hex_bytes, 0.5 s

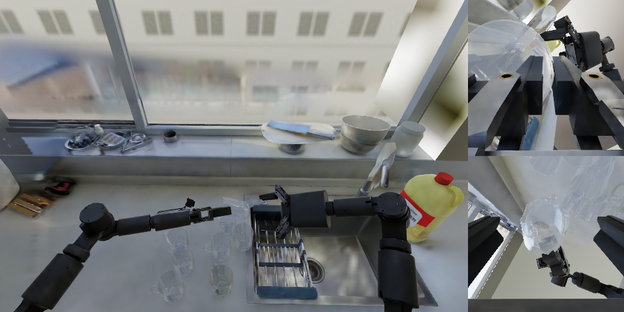R 84 573 428, -81 50 31, -5 47 -88, 78. L -24 558 424, 98 3 21, 17 -73 -67, 8. Base. Camera 805, 0 63 78, 100 0 0

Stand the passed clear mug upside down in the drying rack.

8038007FD8008008000007C19078855CA9E87D8FFF800800800
